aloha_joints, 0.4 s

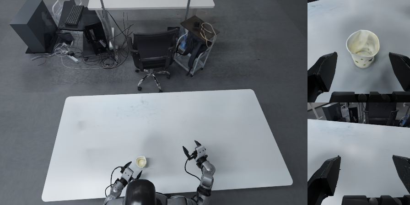R joints -4 -38 -39 -18 32 47 47, 303 -269 174, 87 41 -29, 40 -91 -7, 80. L joints 25 33 -9 -56 -14 35 -13, 197 65 89, 72 -57 -39, -62 -78 -1, 80. Camera 53 -28 1150, 49 -3 -87, -4 -100 1
[0.442, 0.573, -0.159, -0.984, -0.237, 0.613, -0.225, 1.00, -0.071, -0.660, -0.681, -0.322, 0.564, 0.824, 0.820, 1.00]

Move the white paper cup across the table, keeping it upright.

[0.234, 0.486, -0.323, -0.796, -0.167, 0.631, -0.167, 1.00, -0.071, -0.660, -0.681, -0.322, 0.564, 0.824, 0.820, 1.00]
